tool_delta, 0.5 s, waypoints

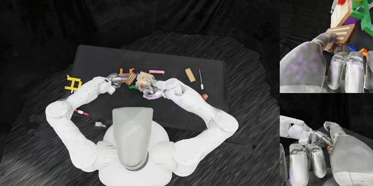R -12 984 385, -80 -21 56, 58 -54 62, 32, tips -46 -75 199, -44 -114 199, -24 -78 98, -3 -82 92, 18 -87 80. L -94 1157 466, 97 22 -2, -18 85 50, 10, tips -40 84 192, -41 101 193, -25 75 101, -5 78 96, 15 80 86. Camera 1288, -1 96 30, 100 1 0

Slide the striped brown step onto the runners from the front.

R500500500500500500503t500500500i500501500r500500500 L507544506511481461490t500500500l500500500
